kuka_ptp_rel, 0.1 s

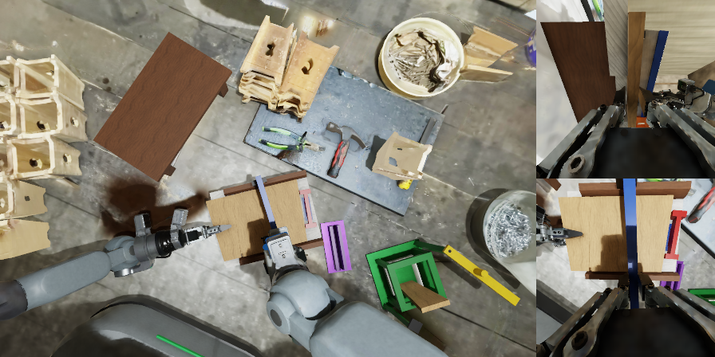R joints 29 58 -109 111 118 -21 32, 346 -107 189, 13 12 -99, 66 -75 0, 14. L joints 60 -59 33 -55 -110 7 61, 334 41 124, 62 -79 2, -1 2 100, 21. Camera 423 -39 1003, 8 4 -100, 41 -91 0

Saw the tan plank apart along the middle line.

R: PTP_REL {A1 1.73, A2 -0.60, A3 0.36, A4 0.98, A5 1.11, A6 -1.20, A7 0.26}
R: GRIP(0.0)
L: PTP_REL {A1 -0.03, A2 -0.07, A3 0.01, A4 0.10, A5 0.02, A6 0.01, A7 0.04}
L: GRIP(23.1)
